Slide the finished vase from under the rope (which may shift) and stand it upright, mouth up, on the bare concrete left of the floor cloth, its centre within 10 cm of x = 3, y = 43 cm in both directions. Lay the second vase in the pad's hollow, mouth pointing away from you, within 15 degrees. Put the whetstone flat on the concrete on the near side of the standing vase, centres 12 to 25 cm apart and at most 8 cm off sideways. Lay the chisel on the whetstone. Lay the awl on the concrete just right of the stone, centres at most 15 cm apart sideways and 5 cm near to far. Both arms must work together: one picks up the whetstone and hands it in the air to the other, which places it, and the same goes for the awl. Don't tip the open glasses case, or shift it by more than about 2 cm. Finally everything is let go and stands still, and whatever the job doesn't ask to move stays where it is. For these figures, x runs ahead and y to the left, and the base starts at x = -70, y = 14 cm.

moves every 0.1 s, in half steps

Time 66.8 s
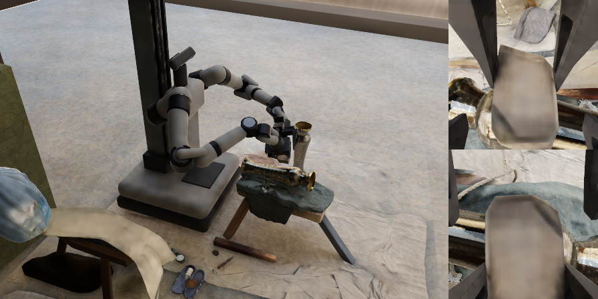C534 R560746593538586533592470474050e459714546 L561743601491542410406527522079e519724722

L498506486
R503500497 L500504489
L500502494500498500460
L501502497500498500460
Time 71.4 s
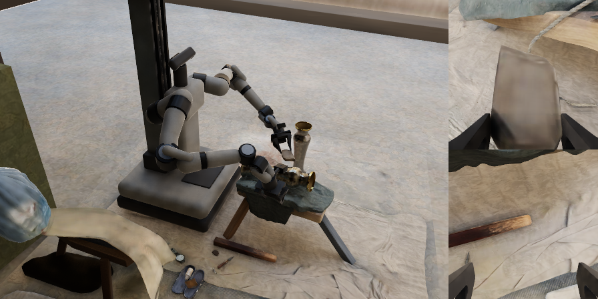C534 R546767547523596518580492441071e446709542 L574785658522541411403516484048e503716741

R478542479500506506500 L489532548502486504490
R474548474499508507500 L488528555500484504490
R468554465499510507500 L483536565500482506490
R476540478499506507500 L487530548500486504490
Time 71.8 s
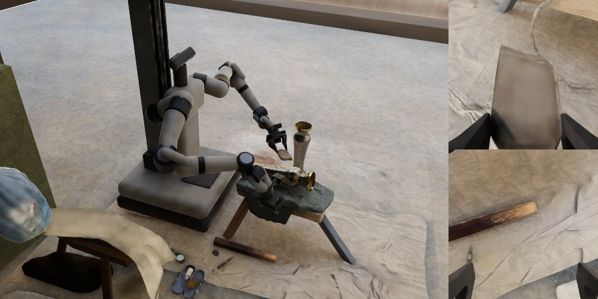C534 R542776542520597517577495437071e445711542 L571791668529541414404513474048e502712742

R473540483500504506493 L487530548500486504490
R469546482500504504493 L488530555499482503490
R463554478500506504500 L485536564500480504490
R468544485500506506500 L488530550502486506490
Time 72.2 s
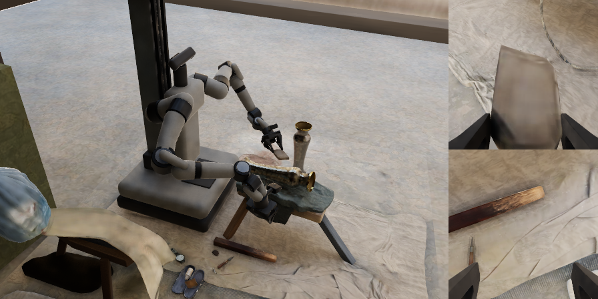C534 R536784539517597515575497434064e442713542 L567798678537542417407509463048e501712743

R472538490 L487526548500486504490
R468540491501504502500 L490526556499484503490
R459550491502504504500 L488536565500480504490
R467542498 L486532549502486504490
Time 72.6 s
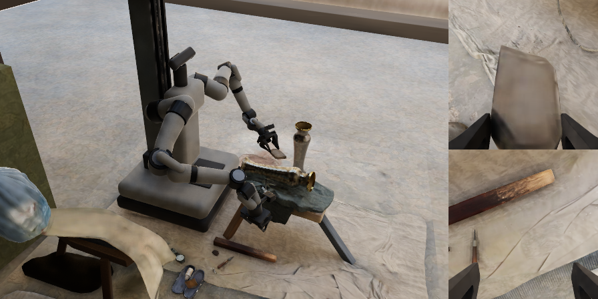C534 R530792536516598514573498432064e439715542 L564804688544543421412506454048e500713743

R470536500501502502492 L486526545499486503490
R462542498501502502492 L490526554499484503490
R458546498501502502495 L488534565500480504490
R467538505 L486530549500484504490
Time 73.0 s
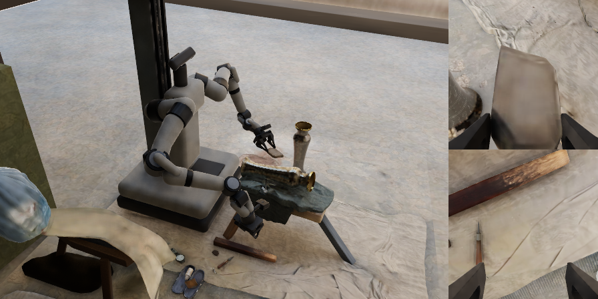C534 R523800534515598514572499430055e436716542 L561810699551545426416504445048e498715744

R467536505501500502495 L485528543498486505490
R466540506500500500495 L487530553497482503490
R458546504 L485536564500480504490
R465538510 L481530544500488504490
